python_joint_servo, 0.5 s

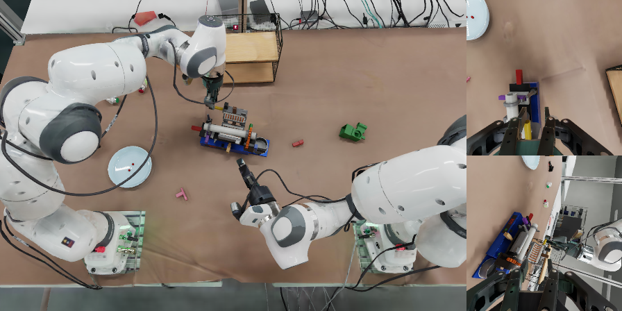R joints 49 13 43 -139 -105 107 45, 201 17 229, 88 39 -27, 16 29 95, 35. L joints -28 28 -12 -97 2 115 -115, 477 126 168, -17 7 -98, 95 -26 -19, 32. Camera -57 34 1055, 33 2 -94, -1 -100 -2
right.servo_j([0.853, 0.227, 0.742, -2.429, -1.831, 1.871, 0.793])
right.gripper.move(0.035)
left.servo_j([-0.494, 0.483, -0.212, -1.698, 0.034, 2.013, -2.001])
left.gripper.move(0.032)

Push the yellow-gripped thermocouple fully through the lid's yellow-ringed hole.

left.servo_j([-0.477, 0.452, -0.217, -1.719, 0.013, 2.003, -1.977])
